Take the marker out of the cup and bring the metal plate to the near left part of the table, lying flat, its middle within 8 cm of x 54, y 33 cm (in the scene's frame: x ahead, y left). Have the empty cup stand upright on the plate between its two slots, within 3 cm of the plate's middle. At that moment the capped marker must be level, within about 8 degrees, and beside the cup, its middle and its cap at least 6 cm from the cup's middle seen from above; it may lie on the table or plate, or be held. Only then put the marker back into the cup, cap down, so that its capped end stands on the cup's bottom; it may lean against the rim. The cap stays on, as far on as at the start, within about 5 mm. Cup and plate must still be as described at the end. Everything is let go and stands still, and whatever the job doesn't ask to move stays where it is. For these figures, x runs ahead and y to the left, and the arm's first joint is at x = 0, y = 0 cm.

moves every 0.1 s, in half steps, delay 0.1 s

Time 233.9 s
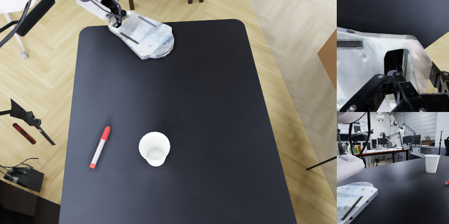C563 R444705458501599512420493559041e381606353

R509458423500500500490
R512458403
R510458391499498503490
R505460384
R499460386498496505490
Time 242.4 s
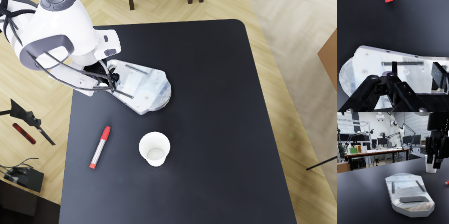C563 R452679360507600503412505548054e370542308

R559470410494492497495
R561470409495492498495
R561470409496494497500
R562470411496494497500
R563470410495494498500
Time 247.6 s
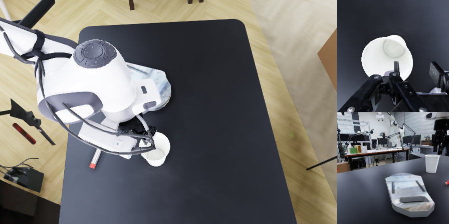C563 R480674314512599493411514543049e378543298

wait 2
R508516503
R514530504
R515544503
R514554501
R512550501
R508542498
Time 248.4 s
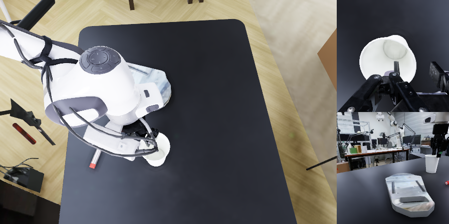C563 R481680315512599493411514543049e381546299

R506526499502502499460
R506512499502502499460
R504502500502502499460
R503498501502502499464
R503498501502502499473
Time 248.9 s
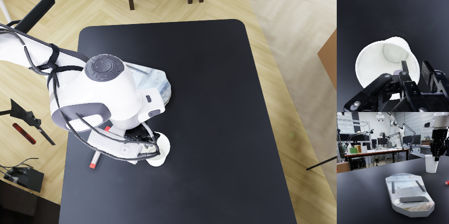C563 R482685314512599493411514543022e384548300

R501498502503502501483
R501498502503502501492
R500500500503502501494
R500500500503502501494
R500500500503502501494
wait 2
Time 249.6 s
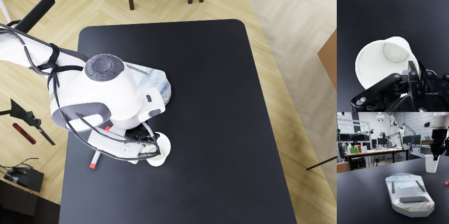C563 R482684314513599493411514543007e384548300

hold
hold
R498482501
R496464502
R495438503
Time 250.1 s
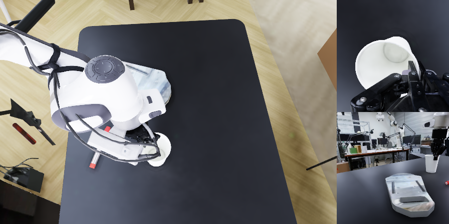C563 R483684314513599494411514544007e384548299

R488414502
R482408500
R479412500
R478438500
R479464500
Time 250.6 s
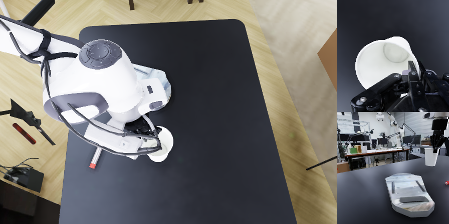C563 R484672314514599495411515544006e379544298

R479484500
R479494500
R479496500
R479496500
R482494500
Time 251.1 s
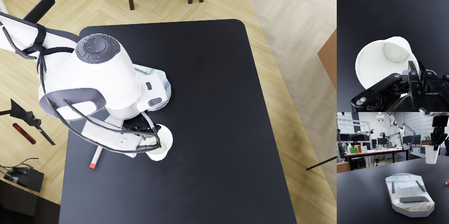C563 R483670314513599495411514544006e377543297

R486492499
R490492498
R492494497
R495496498
R495496498
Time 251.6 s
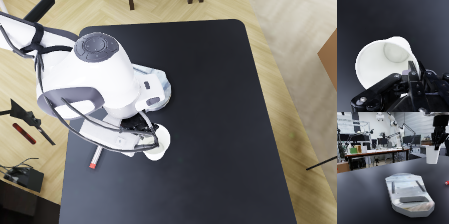C563 R482669315512599494411513544006e376542297

R496496497
R496496497
R496496497
R496496497
R496496497
R496496497
R496496497
R499496498
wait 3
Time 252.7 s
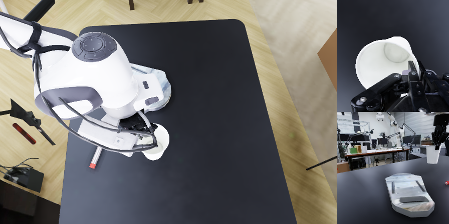C563 R481669315512599495411513544006e375542297

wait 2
R494502523
R487502548
R478502575
R473500591497504499495
R471500599
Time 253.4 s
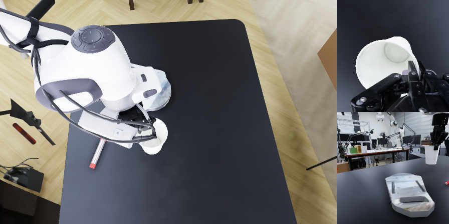C563 R480669321512599495410513542006e375542298

R479498572
R481498571
R483498570498506496495
R480498583498506496495
R485498571498506496495
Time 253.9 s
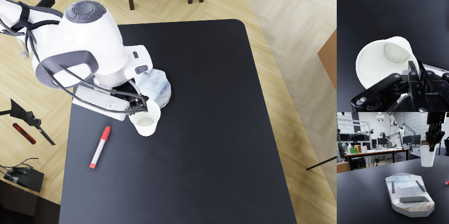C563 R474669335513599494410514541006e374542301

R484498576
R486498580
R486498589
R492500574
R492504579
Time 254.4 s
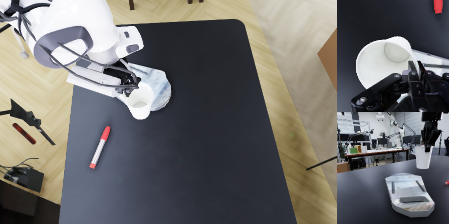C563 R469668349514599494410515541006e372542305

R494508582496506497495
R490510593496506497495
R496512579
R495514584
R496514586
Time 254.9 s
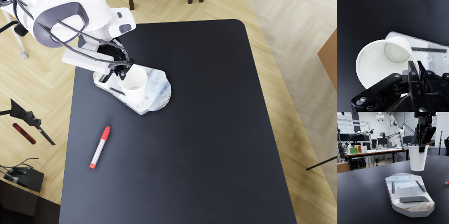C563 R465667363514599493410516541006e371543309

R492512597
R497512581
R495520582
R499528575498506496495
R498532573496506497495
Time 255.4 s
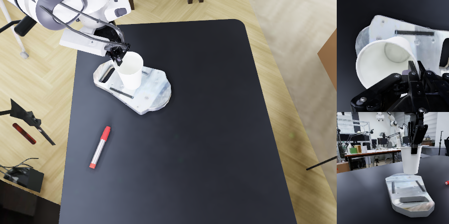C563 R461667376515599493410516541006e372545314

R500532561
R505538545
R510542528
R513544520
R514542518
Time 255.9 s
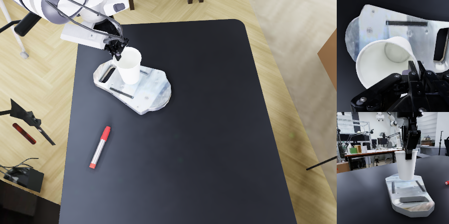C563 R459671383515599491411517541006e374548318

R515538519
R515530519
R516528521503504496495
R516530521503504496495
R515532519503504496495
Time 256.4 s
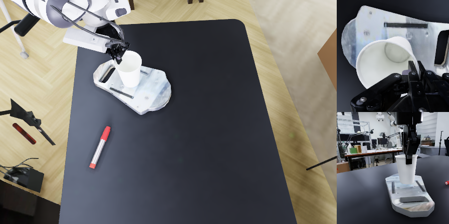C563 R459675383514599490410516541006e376550319

R515532519503504496495
R515526519503504496495
R515520519502504495495
R516516518502504495540
R516516518503504494540
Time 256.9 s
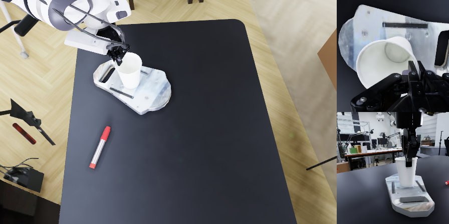C563 R459677383513599490410516541007e377551320

R515516519504504495537
R514516518503504496528
R513516516503504496519
R513516516503504496510
R513516516503504496500
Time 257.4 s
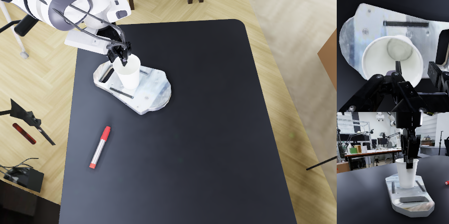C563 R459677383514599491410517541045e377551320

R513516516503504496500
R513516516503504496500
R512516514
R508512511
R505506506
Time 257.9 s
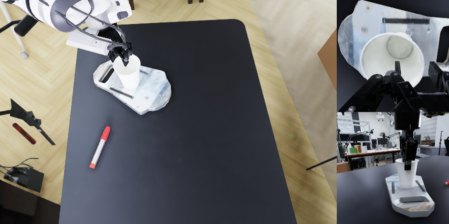C563 R460679385515599492411517542046e377552321

R504502503
R504498500
R504498500
R504498500
hold
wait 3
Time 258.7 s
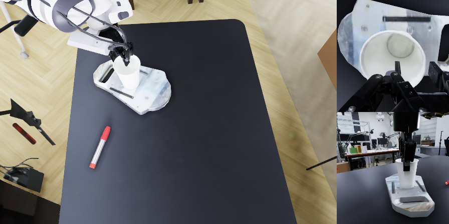C563 R461679385515598492411517543046e378552321

hold
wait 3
R496478502
R493454504
R483422493507498501500
R471396479515496499500
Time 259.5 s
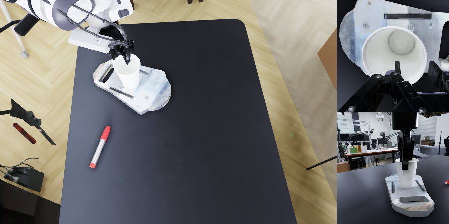C563 R462677386517598492411518543046e377551321

R459418444519494501500
R450450413520492503500
R446486393520490503500
R452502412515490503500
R451508415515490503500
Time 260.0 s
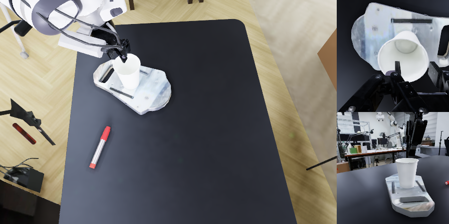C563 R461668378519598502412516544046e371544312

R450508418517488502500
R450510409521488500500
R458502425516490501500
R458502420515490499500
R457502419515490499500
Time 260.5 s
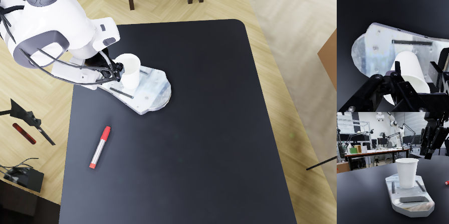C563 R457672364518598512410511543046e368540305

R456506408517488498500
R463500425512490498500
R464502419512490496500
R463502420513488495500
R461506410516488496500
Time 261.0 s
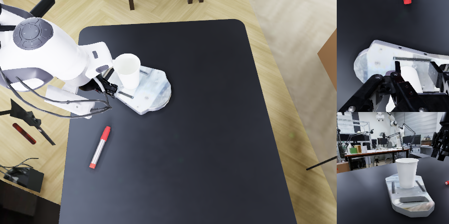C563 R453675351518596522409507541046e365538300

R468502426511490494500
R469502424511490494500
R468502422512488493500
R463506413515488494500
R469500433511488494500
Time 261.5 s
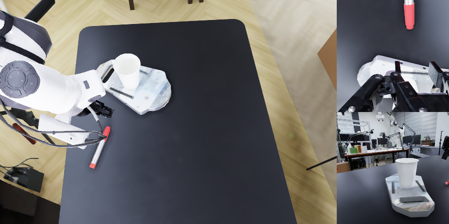C563 R450678337518593531408505539046e364536296

R467500434513488495500
R466500435516488496500
R462504423520486496500
R468498440516488496500
R471500436518490495500
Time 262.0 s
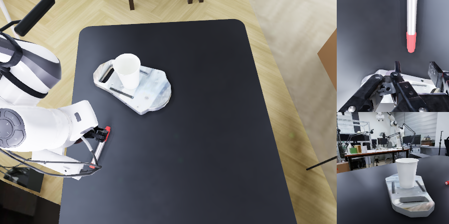C563 R447682323518591538407503537046e364536292

R471504436520490494500
R469510428521488493500
R474504446517490493500
R480518458519492492500
R482530475519492492500
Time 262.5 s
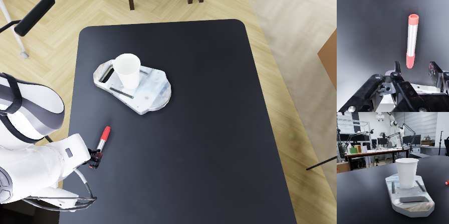C563 R443685309517587547406500534046e365536287

R484538483517490493500
R489540483517490493500
R498534488515492494500
R505520493514494493500
R509516500511496492500
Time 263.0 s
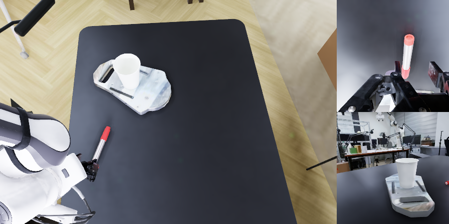C563 R440692304515583553405498531046e371539284

R509512504511496492500
R508510507510496493500
R508510507510496493500
R508510507511496492500
R508510507511496492500
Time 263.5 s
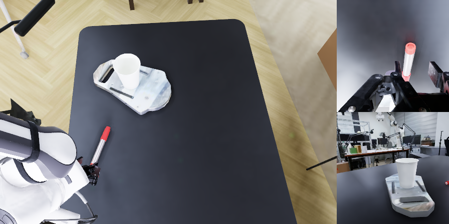C563 R440696304515582555404498529046e376541282

R507504505510498493500
R507500505509498491500
R508494507507498492500
R508490507507498492500
R508490507507498492500
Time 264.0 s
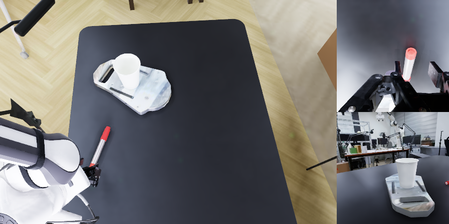C563 R440698304515581556404497529046e378543281

R508490507507498492500
R506490508507498492500
R506490508507498492500
R506490508507498492500
R506490508507498492500
R506490508507498492500
R505492506505498493500
R504494503504498495500
R502494504
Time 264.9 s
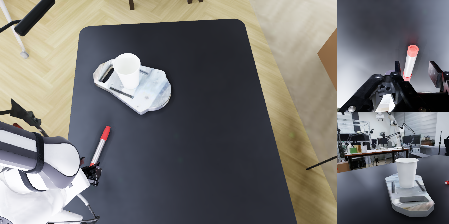C563 R441697304517579559404499529046e378543281

R500496504
R500498504
R498498505
R500498504
R500498504
R500498504
R498498505
R498498505
R498498505
R503510505
R508522507
R510534511
R508544511
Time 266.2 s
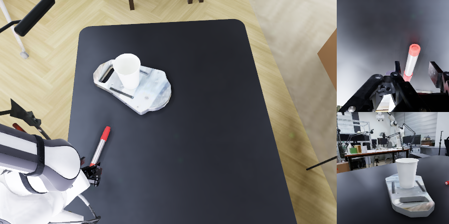C563 R441698305517578560404500528046e379543280

R506544511
R504540507
R504528503
R503518501
R504510498494500501460
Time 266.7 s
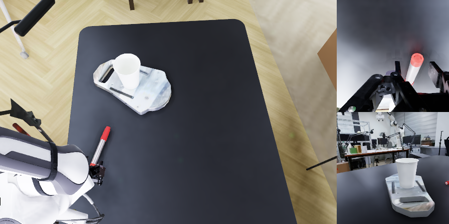C563 R442703307517577561404499528046e384547279

R503508496494500501460
R501506497494500501460
R500506496494500501467
R498506496494500501477
R498506496494500501484
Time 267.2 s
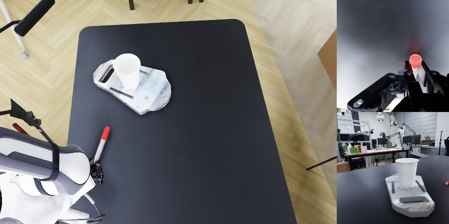C563 R442703307517577561404499528017e385547279

R498506496494500501484
R498506496494500501484
R498506496
R498506496
R496506497
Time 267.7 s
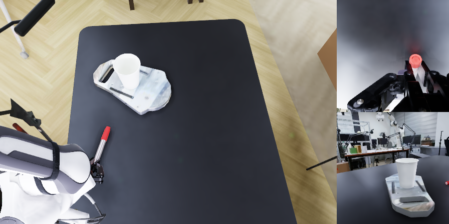C563 R443704307517578560404500528016e385547279

R496506497
R494486497
R491464496
R493426499488500504490
R490392503481500508490
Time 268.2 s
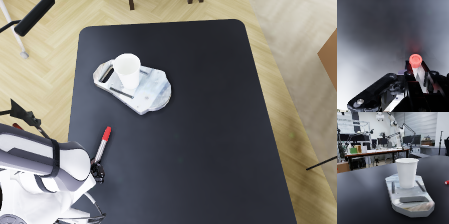C563 R443703306517579559404501527016e383546280

R490368516472500510490
R490356528464502512490
R485360533459502512490
R480368531457504513490
R475390522463506511490
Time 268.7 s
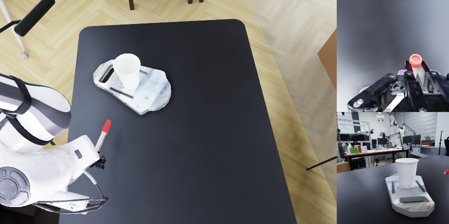C563 R446684309511590542403500525016e366537287

R474412511469506510490
R473446501481506508490
R472472494490506507490
R471490493495506507490
R473498492497504508490
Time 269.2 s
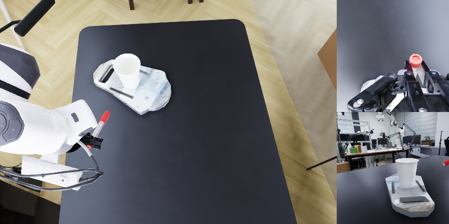C563 R447671312510596528403503526016e352532289

R474498493497504508490
R477496494499504507490
R477496494499504507490
R478496496499502507490
R478494496499502507490
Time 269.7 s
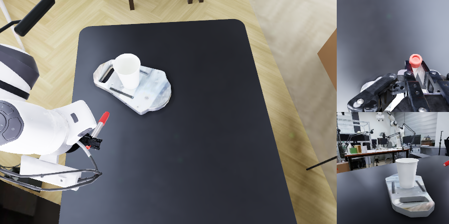C563 R446671311510596527404502527016e352532289

R479494495499502507490
R479494495499502507490
R479494495499502507490
R479494495499502507490
R479494495499502507490
R481494494498502505490
R486494494
R490496494
R491498496
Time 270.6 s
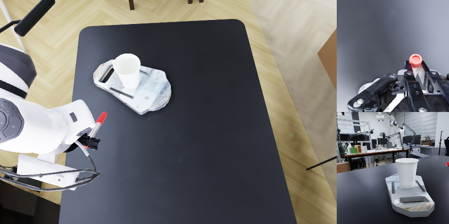C563 R444671311508596526404500527016e351532289

R494498497
R494500497
R496498497
R496498497
R496498497
R496498497
R496500497
R496500497
hold
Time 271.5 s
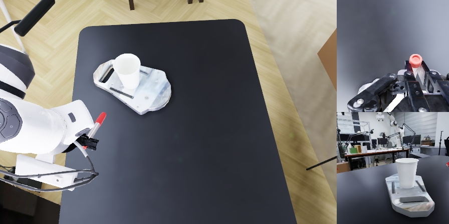C563 R444670311507596526404500527016e350532289

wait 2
R508484516493496499490
R518470534487492500490
R534444565475486500490
R550424596467482497490
R561414615462478497490
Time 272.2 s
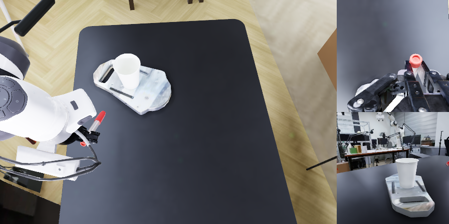C563 R445666314506598517403502522016e349532290

R563412625460478496490
R564416627459476499490
R570422628460478501490
R573430634461478503490
R575438639461478503490
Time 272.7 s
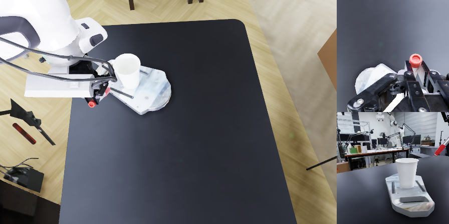C563 R453647333509599488401509505016e350532294

R570454633466478504490
R564470627471482506490
R559480616474484507490
R556492615471482506490
R553498617470480507490
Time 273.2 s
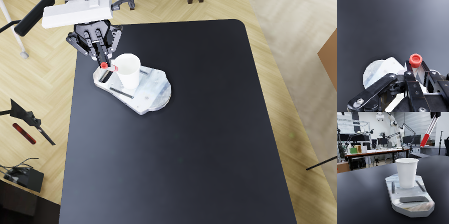C563 R461635351513593464401510489016e364538301

R543510604477484508490
R537536600472484508490
R533558593468482508490
R526586584468482508490
R520610577468482508490
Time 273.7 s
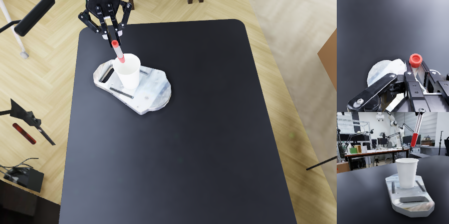C563 R467633365519582447403507475016e378548313

R516610561474486507490
R513614543486492507490
R509614529495496507490
R505608518499500507490
R506592515503500505490
